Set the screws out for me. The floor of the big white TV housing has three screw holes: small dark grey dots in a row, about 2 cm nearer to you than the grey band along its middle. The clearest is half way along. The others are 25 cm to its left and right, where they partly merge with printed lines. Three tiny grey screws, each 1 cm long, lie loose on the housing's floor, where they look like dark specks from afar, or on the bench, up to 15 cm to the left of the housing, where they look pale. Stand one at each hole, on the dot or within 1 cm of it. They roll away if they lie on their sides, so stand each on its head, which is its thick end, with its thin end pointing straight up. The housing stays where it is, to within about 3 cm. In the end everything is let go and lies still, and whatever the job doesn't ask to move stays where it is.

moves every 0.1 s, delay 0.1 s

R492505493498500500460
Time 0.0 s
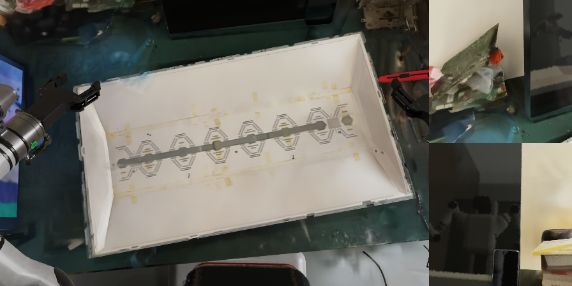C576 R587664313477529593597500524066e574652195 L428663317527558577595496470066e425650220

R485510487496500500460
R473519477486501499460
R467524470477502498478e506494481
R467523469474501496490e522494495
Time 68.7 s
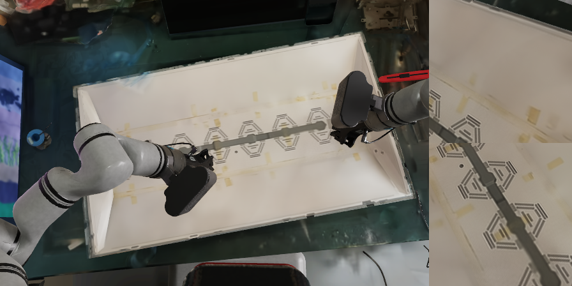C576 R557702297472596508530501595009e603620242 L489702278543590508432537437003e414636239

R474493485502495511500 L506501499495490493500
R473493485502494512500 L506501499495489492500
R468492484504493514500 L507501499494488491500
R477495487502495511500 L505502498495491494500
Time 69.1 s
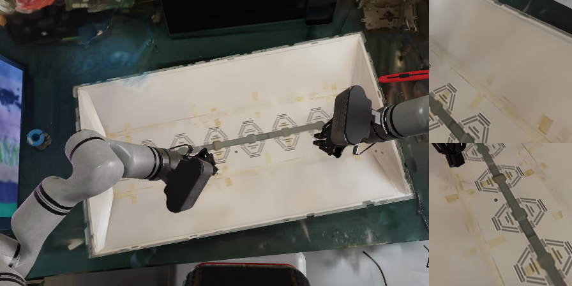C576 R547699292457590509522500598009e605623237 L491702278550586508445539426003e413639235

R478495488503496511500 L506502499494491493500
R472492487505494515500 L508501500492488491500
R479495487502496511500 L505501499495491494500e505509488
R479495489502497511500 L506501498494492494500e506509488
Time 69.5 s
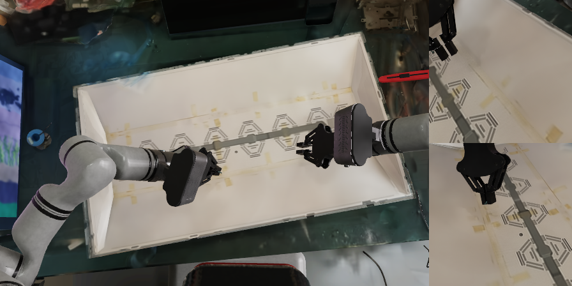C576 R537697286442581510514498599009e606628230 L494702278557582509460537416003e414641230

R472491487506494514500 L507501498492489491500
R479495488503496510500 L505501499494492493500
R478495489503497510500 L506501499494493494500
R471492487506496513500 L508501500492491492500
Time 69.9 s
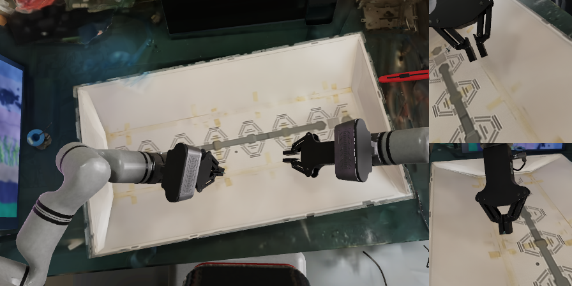C576 R528694282430571510507493600009e605633224 L496703277563577509473532409003e416644225

R475494487503497511500 L507501499493492493500
R475498490503498510500 L507501499494493494500
R472502492504497510500 L507501499494493494500
R473504491502498509500 L506501499494493495500
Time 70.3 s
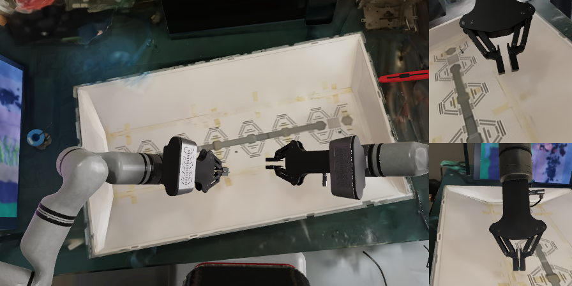C576 R518692278420559510503487599009e601638220 L498703277569572509486525404003e417646223

R477503493502498507500 L505500500495494496500
R486502495501499504500 L504500500497497497500
R490506498 L504501500498498498500
R492508500 L505501500498498498500
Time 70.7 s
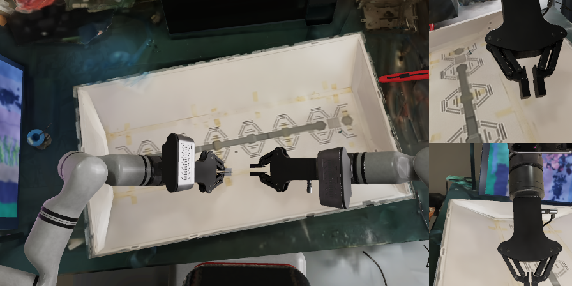C576 R511693276415552510502484599009e596642218 L500703277572569509493520402003e419647221

R492509500500500501500e489507499 L505501500498498498500
R492506500e490507499 L504501500
R493505500 L503500500499498498500
R494505500 L503500500e496498500
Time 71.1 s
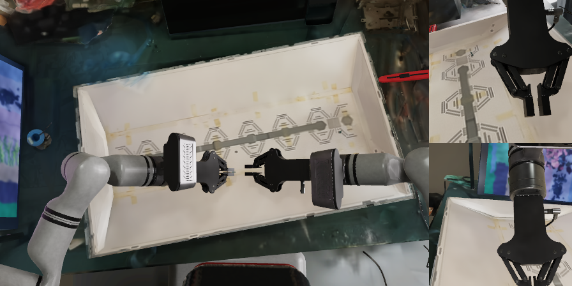C576 R508696276415551510502484599009e593644218 L502704277573567509496518402003e419647221

R494506500501500501500 L503501500498498499500e496498501
R493505500 L502501501
R495504499
R498502499
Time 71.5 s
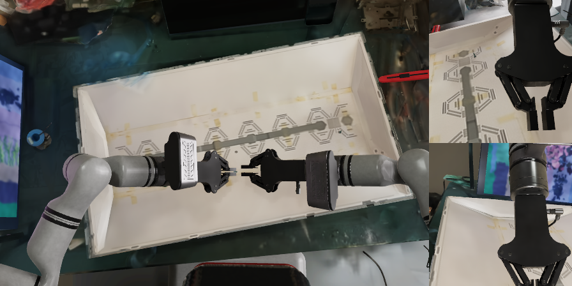C576 R506698276414550511502483599009e592645218 L503704277574567509498517401003e419647221

hold
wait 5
R498502500499499500500
R496503500
R494502500
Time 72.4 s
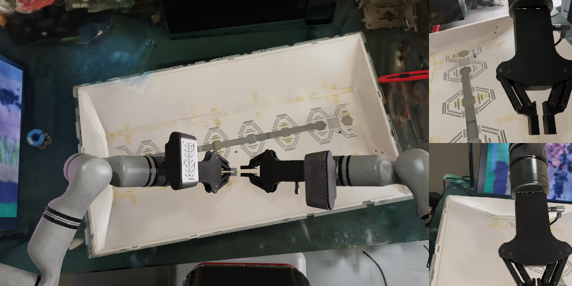C576 R506699276414551510502484599009e591645218 L503704277574567509498517401003e419647221

R494502499
R495503500
R494503500
R496502501
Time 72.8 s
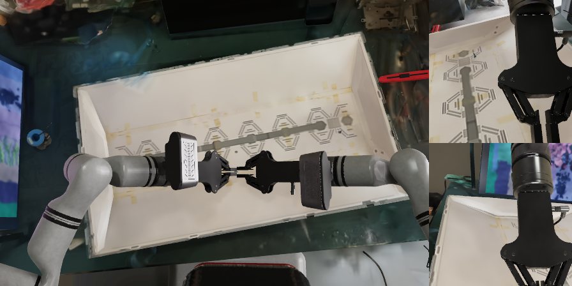C576 R504700276414551509502485599009e590646219 L503704277574567509498517401003e419647221

R497501501
R498500501
R497500501
R497500500
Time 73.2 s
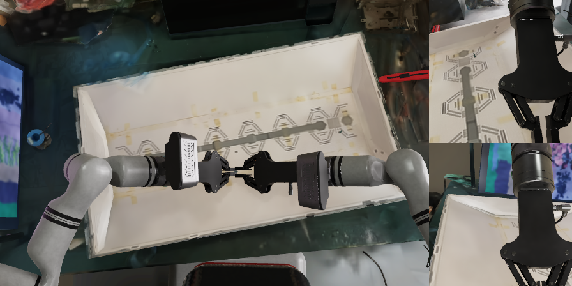C576 R503701276414551509502484599009e589646219 L503704277574567509498517401003e419647221

R498501500
R498501501
R498501501
R497500501
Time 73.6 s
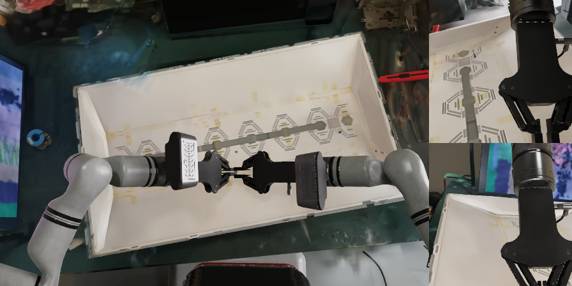C576 R502702276414551509502485599009e589646219 L503704277574567509498517401003e419647221

R497500501
R497500500
R500500500500500500504
R500500500500500500505
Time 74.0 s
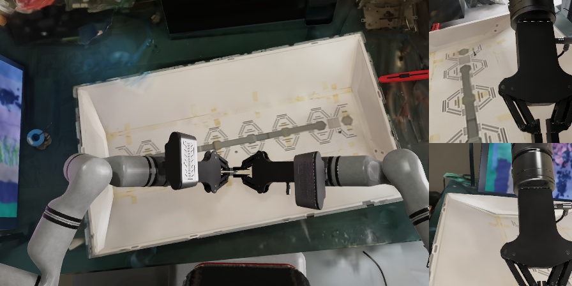C576 R502702276414551509502485599009e588647219 L502704277573567510498517401003e419647221

R501499500
R501499500 L501499499
R502499499 L501499499
R502498499
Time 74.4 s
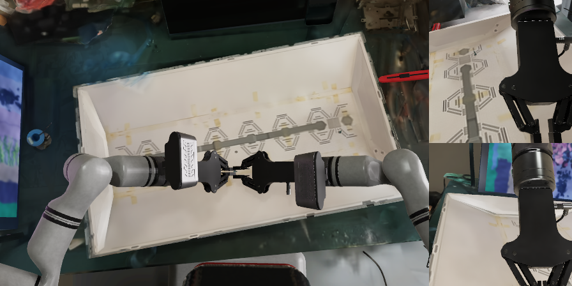C576 R502702276414551509502485599012e588646219 L502704277573567510498517401003e419647221

R502498500
hold
R501499502
R500499502500500500495
R500499501500500500495
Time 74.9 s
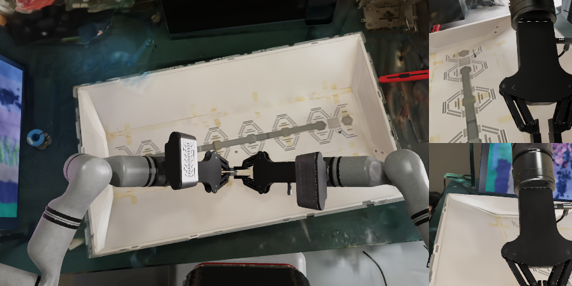C576 R503702276414551509502485599011e589646219 L503704277574567509498517401003e419647221

R500499501500500500495
R500499501500500500495
R500499501500500500495
hold
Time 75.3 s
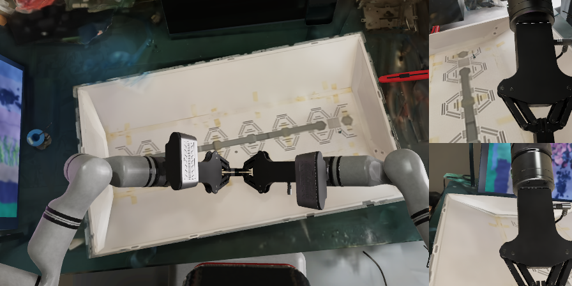C576 R503702276414551509502485599002e589646219 L503704277574567509497516401003e419647221

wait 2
R500500500500500500506 L499501500500500500514
L499501500500500500510
L500500500500499500507
hold
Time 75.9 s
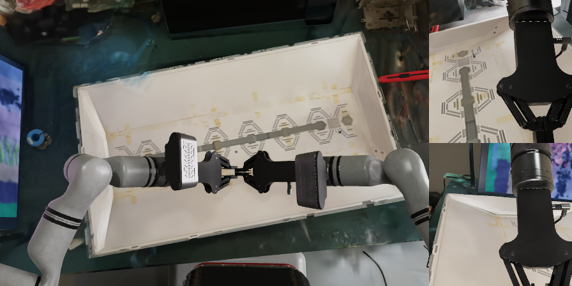C576 R503701276414551509502485599002e589646219 L502704277574567510498517401014e419647221

hold
hold
L497500500
L493500500
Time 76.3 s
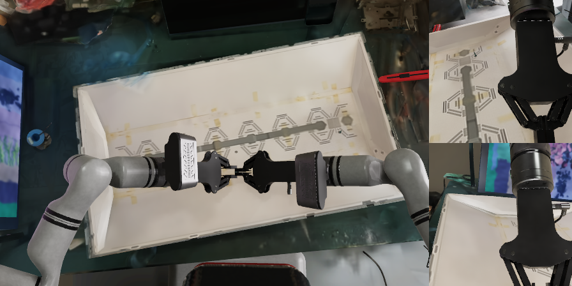C576 R503701276414551509502485599002e589646219 L503704277574567510498517401014e418647221

L484494498
L477489495
R500501504499500498500 L472485489
R500501507499501497500 L471484484
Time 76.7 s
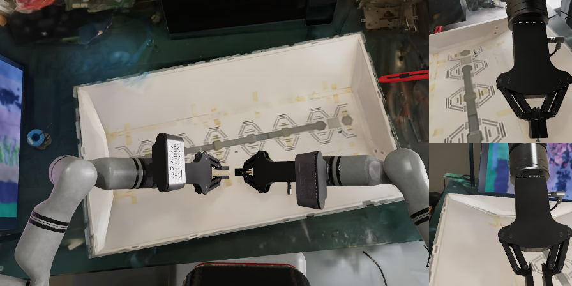C576 R503702277415551509502486599002e589646220 L495700275574566510498517402014e414645218

R500501508499501497500 L475487484
R499502506497502494500 L476487483
R499502507496503490500 L475485480
R500500507498502491500 L477487481
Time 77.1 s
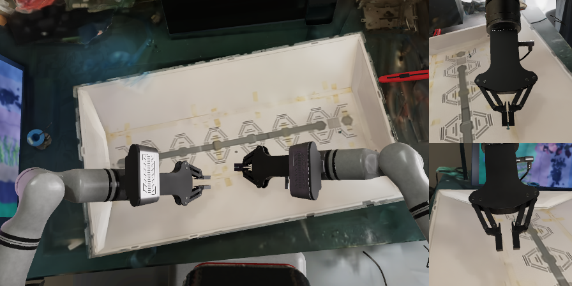C576 R502702279420559509505491599002e589645224 L485693268574566510498517402014e407641211

R501501508497503488500 L478488483
R501503508494505484500 L479487483
R499501510496505482500 L487493489
R500502510496505482500 L495499495
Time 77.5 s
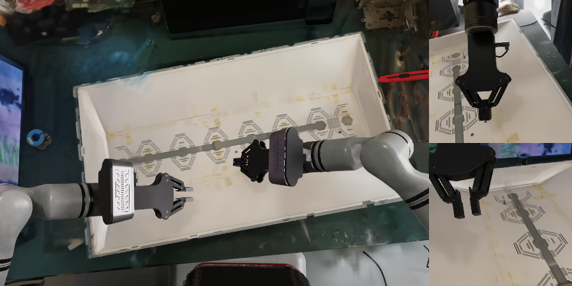C576 R503703283434575510513499599002e588641233 L478689263574567510498517401014e403638205

R500502509496505482500
R499501508496506482500
R497501507496506483500
R497502508496506483500
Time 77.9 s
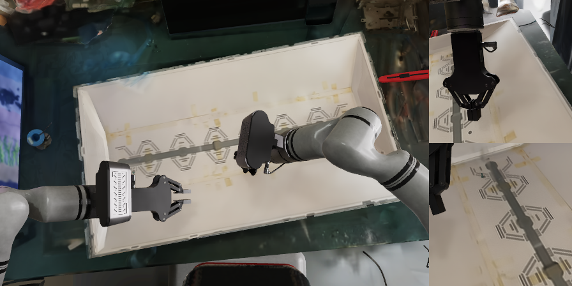C576 R504704286453588509523502597002e582637244 L478689262574567510498517401014e403638204

R498505508496507483500
R496506508497507483500
R496504504499503490500
R496503501500500496500
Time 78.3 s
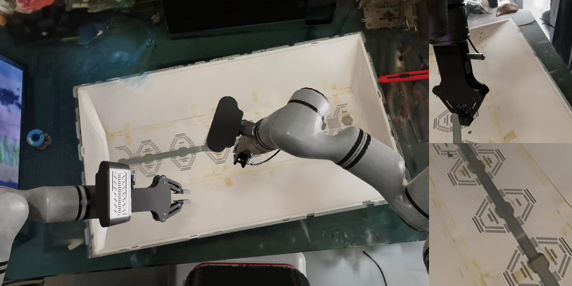C576 R503706290476597508534500594002e569631254 L478689262574567510498517401014e403638204

R500507500
R500508500500500498500
R499508500500500498500e496494505
R498507501499501498500e496493506
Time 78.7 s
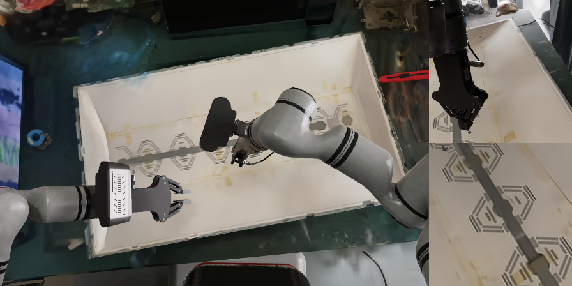C576 R503709290479597508535500594002e566631255 L478689262574567510498517401014e403638204

R500506503
R500504502
R499502499
hold
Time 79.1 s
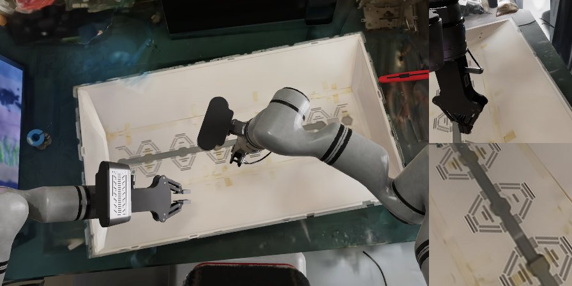C576 R503710291480598508536500593002e565629257 L478689262574567510498517401014e403638204

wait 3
R500502499500500499500
R500503499500500498500
R499503499
R499502499
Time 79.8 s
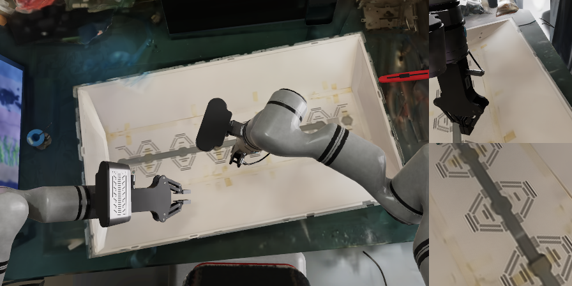C576 R503711290481598507536500593002e564629257 L478689262574567510498517401014e403638204

R500502500
Re503495504
R500502500e503494504
R501501502
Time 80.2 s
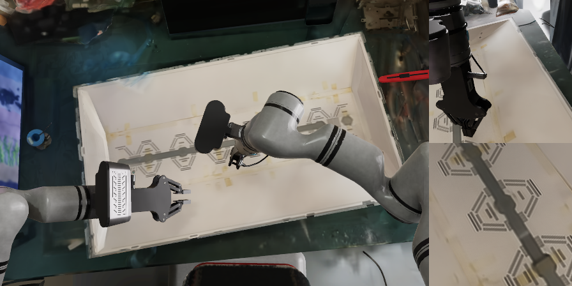C576 R503712289481598507536500593002e564629257 L478689262574567510498517401014e403638204

R501501502
R501501502
R501501501
R500500500
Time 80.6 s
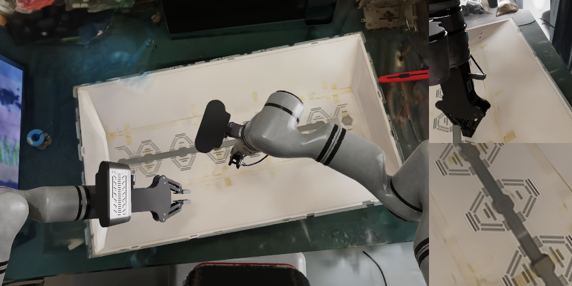C576 R503712290482598507536500593002e564628258 L478689262574567510498517401014e403638204

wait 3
R500500500500500500514
R500500500500500500508
hold
hold
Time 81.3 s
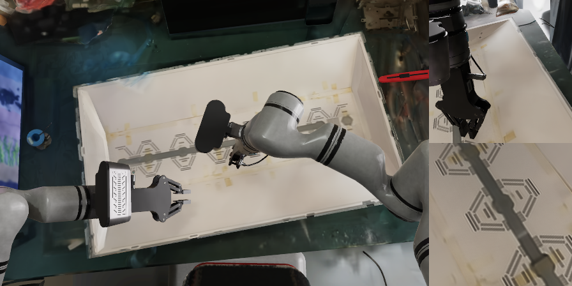C576 R503713290482598507536500593010e564628258 L478689262574567510498517401014e403638204

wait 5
R500499500
R500498500
R500495500
R500493500
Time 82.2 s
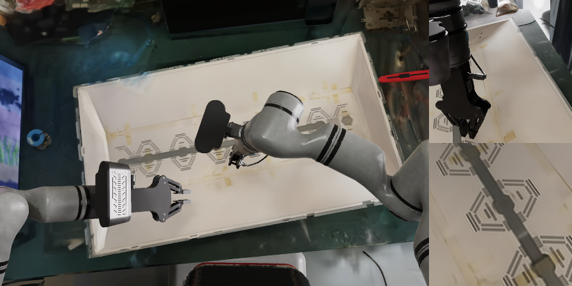C576 R503712290482598507536500593010e564628258 L478689262574567510498517401014e403638204

R500486501e504489507
R500480501e504487508
R504476501
R506475498
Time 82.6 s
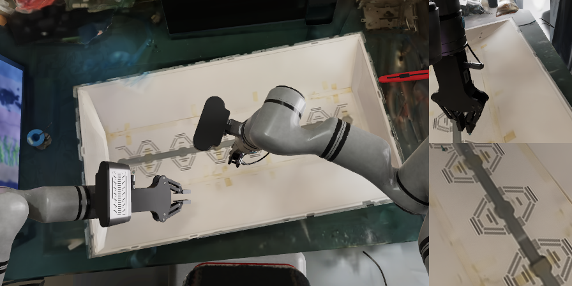C576 R503705289481598507536500593010e566624260 L478689262574567510498517401014e403638204

R516474490
R525473484
R530479483
R525486488
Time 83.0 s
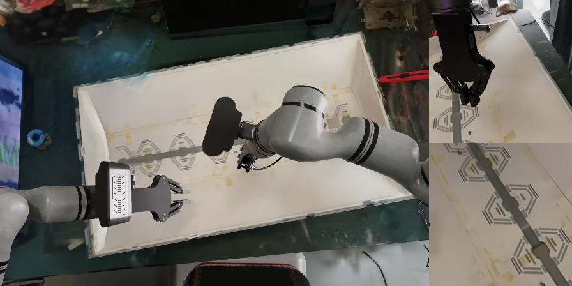C576 R510695284481598507535500594010e573622260 L478689262574567510498517401014e403638204

R519491490
R515492492
R511495494
R509496496
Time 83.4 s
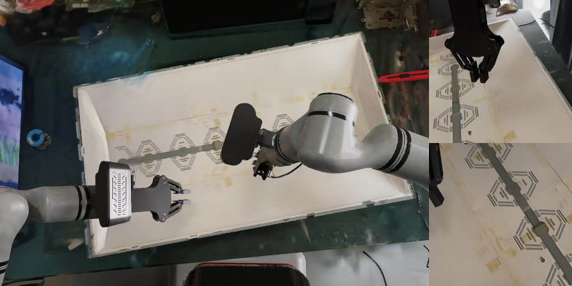C576 R515691280481598507536500593010e580621259 L478689262574567510498517401014e403638204

R508496495
R508496496
R507497496
R507497496
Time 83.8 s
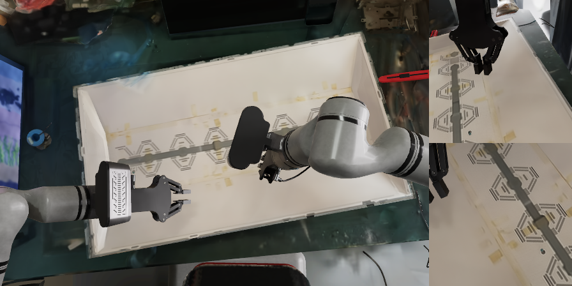C576 R518690279481598507536500593010e582621258 L478689262574567510498517401014e403638204

R507497496
R507497497
R504498499
R502500500
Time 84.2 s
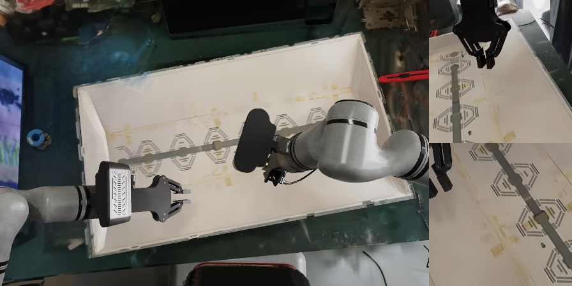C576 R520689277481598507536500593010e584620257 L478689262574567510498517401014e403638204

hold
hold
hold
hold
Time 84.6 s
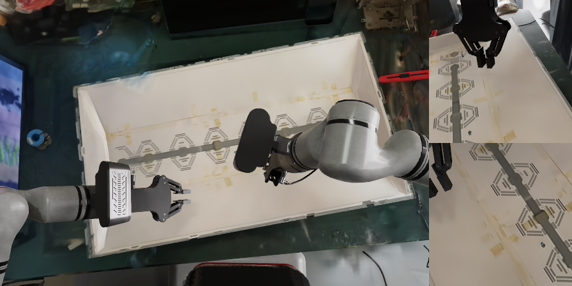C576 R520689277481598507536500593010e584620257 L478689262574567510498517401014e403638204

hold
hold
hold
hold
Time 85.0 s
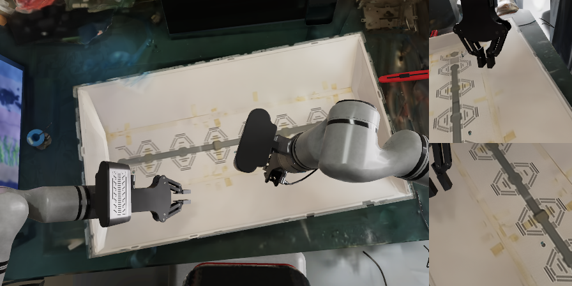C576 R520689277481598507536500593010e584620257 L478689262574567510498517401014e403638204

hold
hold
hold
hold
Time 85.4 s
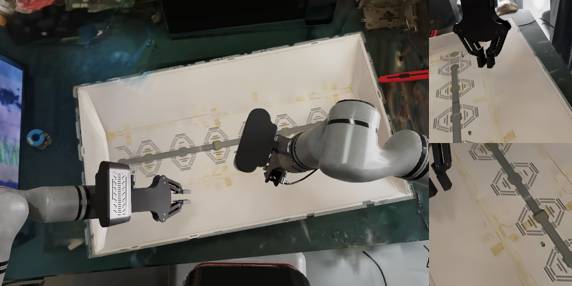C576 R520689277481598507536500593010e584620257 L478689262574567510498517401014e403638204

done
